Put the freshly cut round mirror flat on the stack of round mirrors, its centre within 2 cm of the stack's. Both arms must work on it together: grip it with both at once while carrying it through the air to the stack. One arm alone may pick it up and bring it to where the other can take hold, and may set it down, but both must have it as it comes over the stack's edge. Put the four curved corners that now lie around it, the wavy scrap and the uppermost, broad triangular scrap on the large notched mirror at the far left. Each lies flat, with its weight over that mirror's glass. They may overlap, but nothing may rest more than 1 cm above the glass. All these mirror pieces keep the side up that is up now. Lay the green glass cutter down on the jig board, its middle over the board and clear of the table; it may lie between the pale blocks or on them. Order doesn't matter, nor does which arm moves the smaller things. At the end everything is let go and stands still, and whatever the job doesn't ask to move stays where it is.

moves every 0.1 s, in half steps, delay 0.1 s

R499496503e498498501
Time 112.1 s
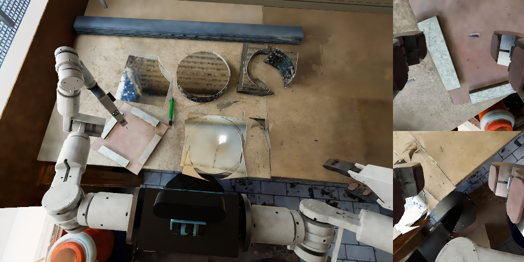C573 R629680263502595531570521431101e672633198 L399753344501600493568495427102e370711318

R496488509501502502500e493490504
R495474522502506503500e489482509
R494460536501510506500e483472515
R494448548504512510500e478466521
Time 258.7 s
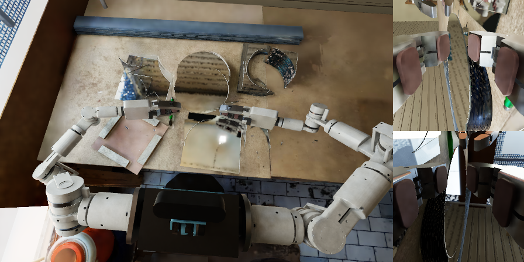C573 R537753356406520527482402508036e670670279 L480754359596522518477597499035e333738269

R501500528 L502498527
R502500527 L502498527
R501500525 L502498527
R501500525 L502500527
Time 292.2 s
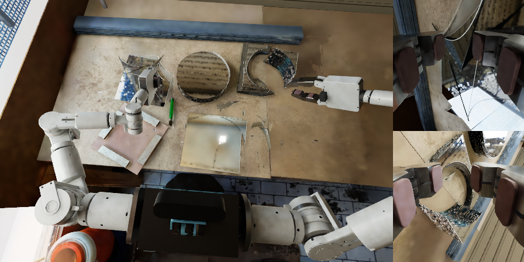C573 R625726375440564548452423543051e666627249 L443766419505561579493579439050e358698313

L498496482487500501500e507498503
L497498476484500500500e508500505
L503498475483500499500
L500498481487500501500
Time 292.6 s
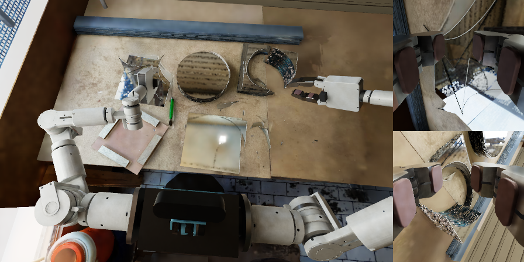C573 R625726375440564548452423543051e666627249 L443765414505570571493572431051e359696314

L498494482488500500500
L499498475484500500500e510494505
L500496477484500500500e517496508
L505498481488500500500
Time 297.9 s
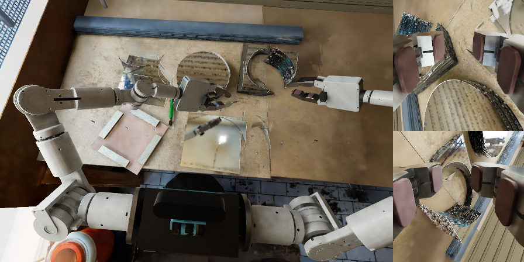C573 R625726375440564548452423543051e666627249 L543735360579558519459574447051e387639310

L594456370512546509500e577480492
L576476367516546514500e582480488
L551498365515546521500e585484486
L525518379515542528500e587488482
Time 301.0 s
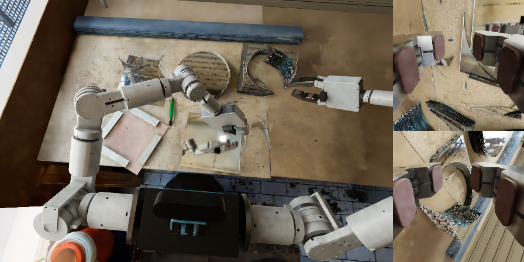C573 R625726375440564548452423543051e666627249 L560748323552585496415552509051e424644309

L511516519498500492500
L507512512
L507512512500498496500
L511512519499500491500
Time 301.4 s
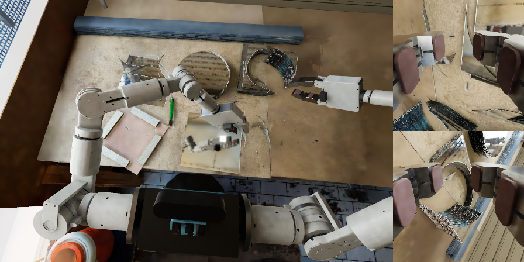C573 R625726375440564548452423543051e666627249 L562751327557582496418557508051e421650313

L511516519499500491500
L511516519499498491500
L511514522499500491500
L511516519499500491500
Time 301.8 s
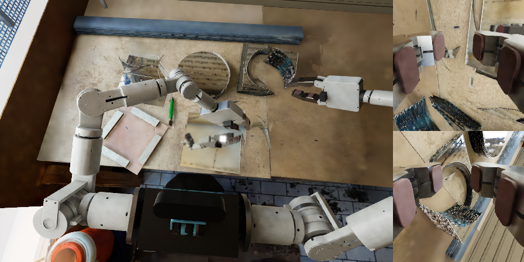C573 R625726375440564548452423543051e666627249 L565754331562578496422562508051e418655316

L512518516499500491500
L507512512
L508512514500500496500
L511512519500500493500
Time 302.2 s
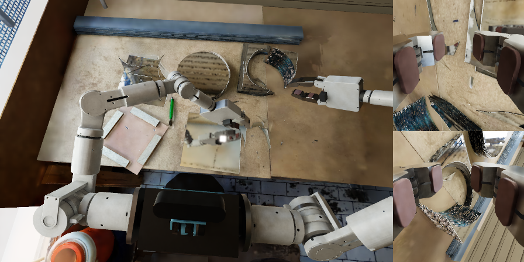C573 R625726375440564548452423543051e666627249 L567757335566575496425566508051e416662319

L510516517498500492500
L511516519498500492500
L514516519499500491500
L513516518499500491500
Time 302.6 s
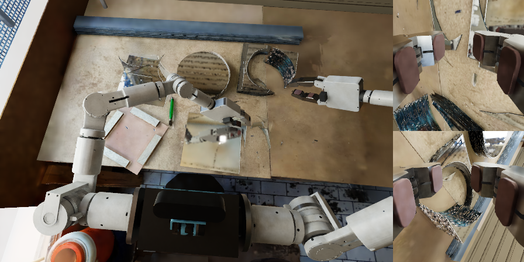C573 R625726375440564548452423543051e666627249 L570760339570571495429570508051e415670321

L511516519498500492500
L508510514499500494500
L502516503
L500526500
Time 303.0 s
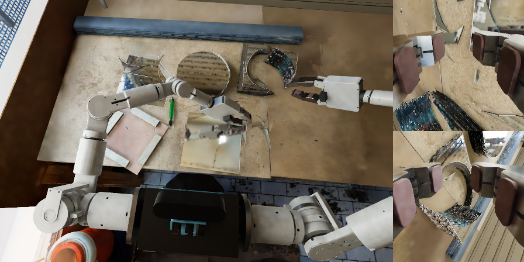C573 R625726375440564548452423543051e666627249 L572763343574567495433574507051e414677322

L499526498
L499524498
L491514494500502500500
L480504486500506500500
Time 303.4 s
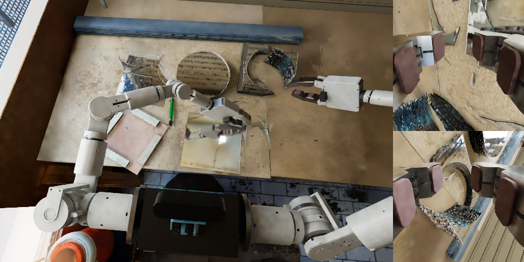C573 R625726375440564548452423543051e666627249 L572766342575566495434575508051e413680323

L474500485500508500500
L477500486500508500500
L479502485500508500500
L479500485500510500500
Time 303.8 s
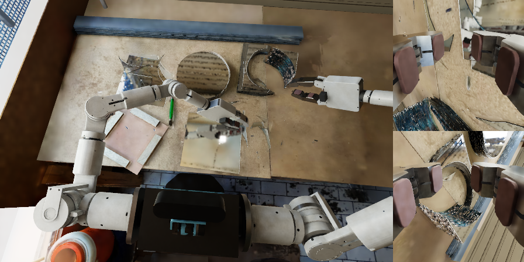C573 R625726375440564548452423543051e666627249 L567767339574566491435575512051e409681323

L480500482498510501500
L485500488
L485500488500506500500
L481500484500510500500
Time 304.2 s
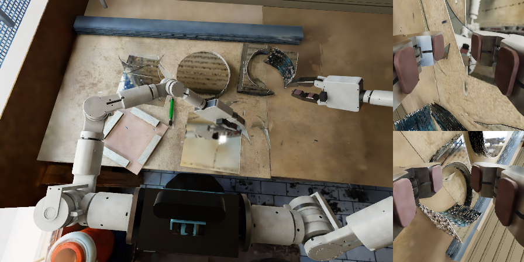C573 R625726375440564548452423543051e666627249 L563767336573567486435574516051e407683323

L480502482500510500500
L482502483500510500500
L481500481499510498500
L485500488500506500500
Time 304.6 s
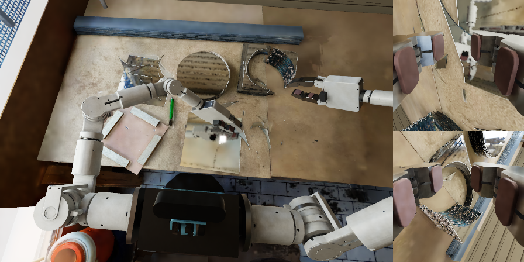C573 R625726375440564548452423543051e666627249 L559767332572567480437575521051e405684324

L485500491500506500500
L482500483500510500500
L481500481500510500500
L481500481500508500500
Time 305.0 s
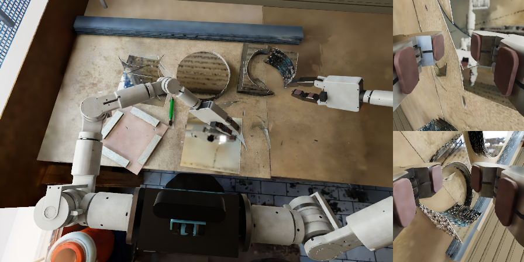C573 R625726375440564548452423543051e666627249 L556767328570567475438575525051e403685324

L480502482500508500500
L485502488500508500500
L485500488500506500500
L481500484500506500500
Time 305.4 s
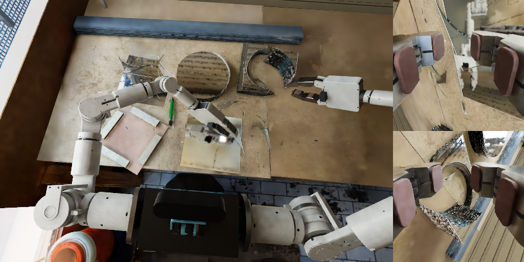C573 R625726375440564548452423543051e666627249 L552767325569567471440575529051e401686324

L480500482500508500500
L480500482500508500500
L480502482500508500500
L484502486
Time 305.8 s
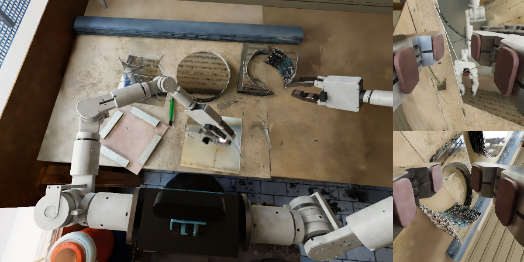C573 R625726375440564548452423543051e666627249 L548767321567567468442575533051e399686324

L484500486498504501500
L480500482498506501500
L480500482500506500500
L478500483500506500500
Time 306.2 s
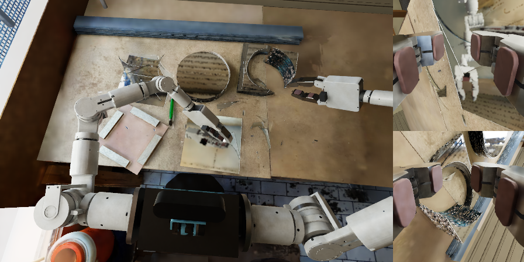C573 R625726375440564548452423543051e666627249 L544767317566567464443575535051e397686324

L479500485
L482500485500504500500
L481500484500506500500
L481502484500506500500
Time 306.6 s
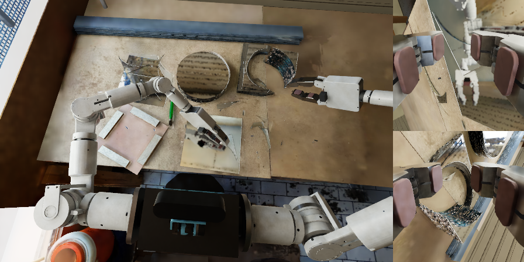C573 R625726375440564548452423543051e666627249 L539767314564567462444575537051e393686324

L480500482
L480500482500504500500
L480500482500506500500
L482500485500506500500
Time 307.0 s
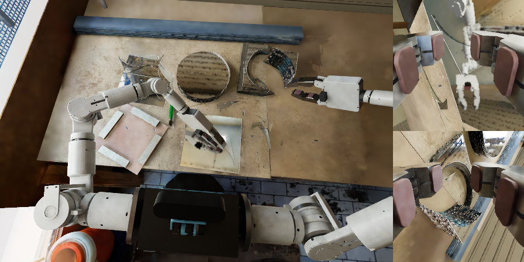C573 R625726375440564548452423543051e666627249 L535767310563567460446575539051e390686324

L482500485
L481502484500504500500
L480502482500506500500
L480500482500506500500
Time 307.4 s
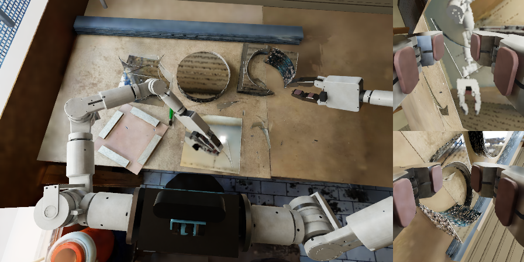C573 R625726375440564548452423543051e666627249 L531767306561567457447574541051e388686323

L480500482500506500500
L482500485
L482500485500504500500
L481500484
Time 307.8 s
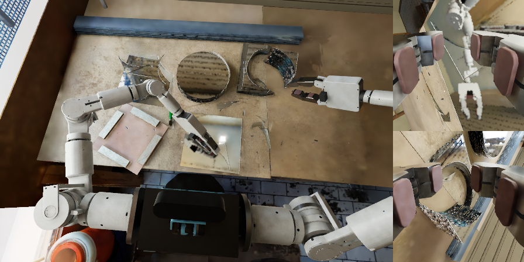C573 R625726375440564548452423543051e666627249 L527767303559567455449574543051e385687323

L480502482500504500500
L480500482500506500500
L480500482
L482500485500502500500
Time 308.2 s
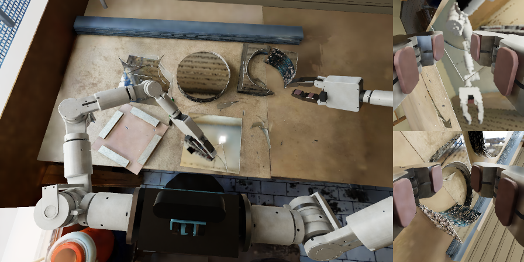C573 R625726375440564548452423543051e666627249 L522767299558567453451574545051e382687322

L482500485
L480502482500502500500
L480500482
L480500482500502500500
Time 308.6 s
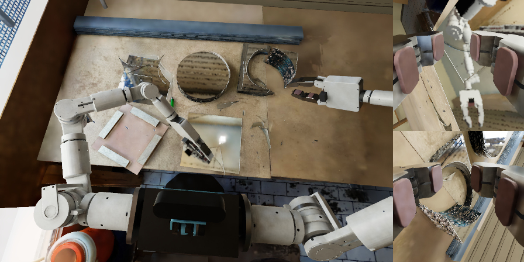C573 R625726375440564548452423543051e666627249 L518767295557567452451574546051e378687322

L478500483
L483502487
L483502484500502500500
L480500482
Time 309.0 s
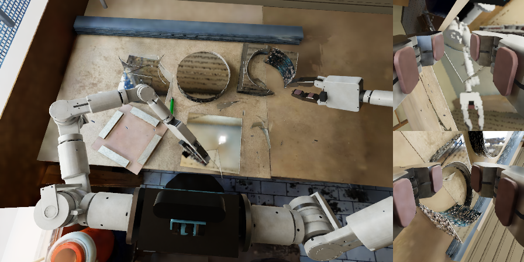C573 R625726375440564548452423543051e666627249 L514767292557567452452574546051e374687321

L478500483
L478500483500502500500
L480500482
L484502486
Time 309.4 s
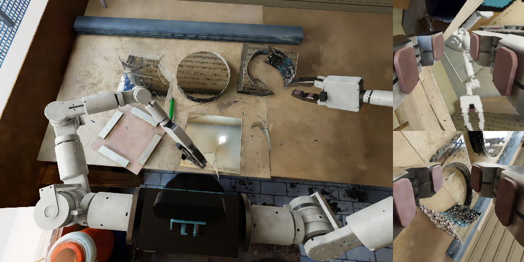C573 R625726375440564548452423543051e666627249 L510767288556567451453574547051e369687319

L483500487
L480500482500502500500
L480502482
L478502483500502500500
